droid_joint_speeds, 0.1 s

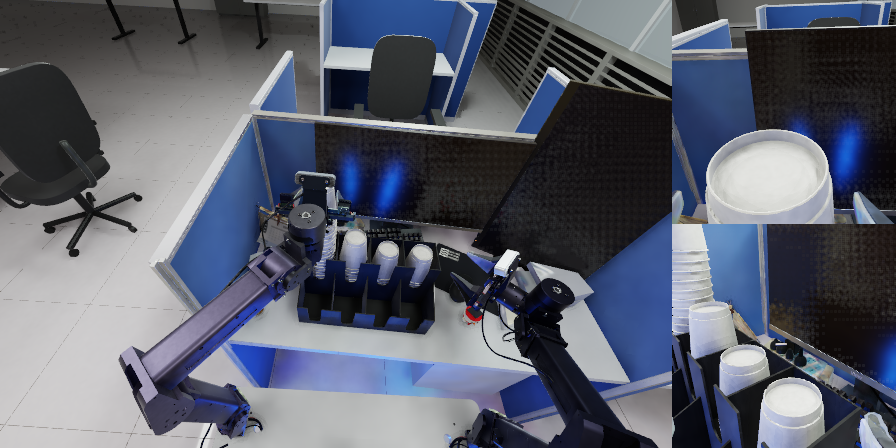R joints -18 69 38 30 -67 -2, 337 -247 290, 65 76 -1, 76 -65 -2, 88. L joints -39 81 84 -5 -38 2, 404 130 444, 100 -1 -3, -1 -100 -3, 83. Camera -83 69 869, 68 3 -74, 7 -100 3

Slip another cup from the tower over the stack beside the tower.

[0.00, 0.00, 0.00, 0.00, 0.00, 0.00, 0.00, 0.10, 0.16, 0.19, -0.06, 0.11, -0.05, 0.11]
